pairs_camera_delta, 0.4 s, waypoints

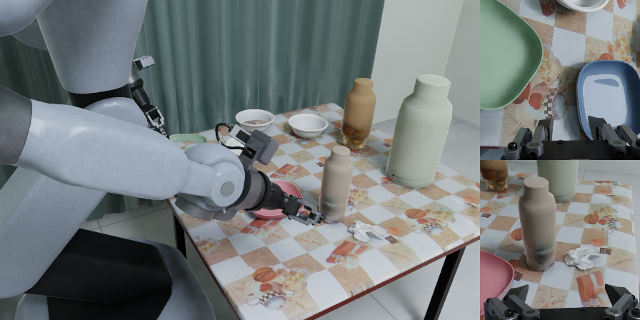R 132 95 786, 61 25 75, 66 36 -66, 90. L -206 -43 1107, 46 85 27, 51 -1 -86, 42. Camera 620, 0 -86 -51

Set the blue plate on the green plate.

L: position x=+37 y=+62 z=+13 rotation rx=-2.6 ry=-8.0 rz=-0.7 grip=-9
